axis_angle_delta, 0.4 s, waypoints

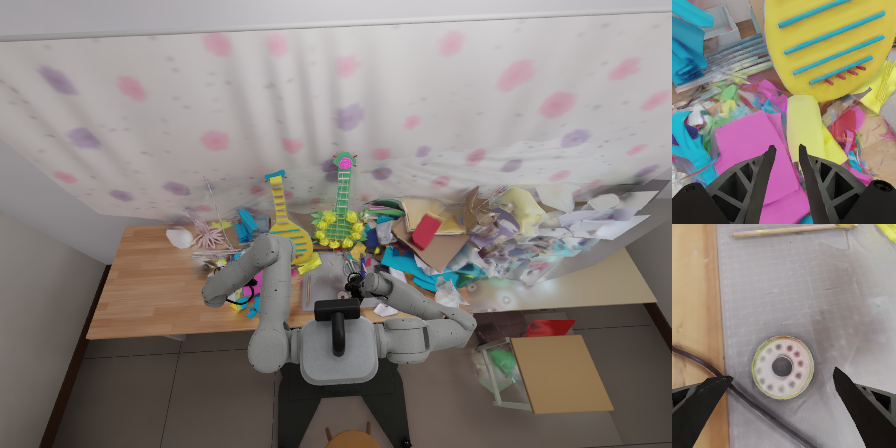R 257 -47 40, 9 49 -87, 98 -17 0, 82. L 360 372 160, 57 -24 -79, -38 -92 1, 23. Camera -110 0 1374, 49 -1 -87, -5 -100 -2

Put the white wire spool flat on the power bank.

right position: 0.3 1.2 -2.6; rotation: 0.25 -0.42 0.87 0.1; gripper: 7.4
left position: 0.0 0.0 0.0; rotation: 0.15 -0.19 -0.97 0.1; gripper: 2.4
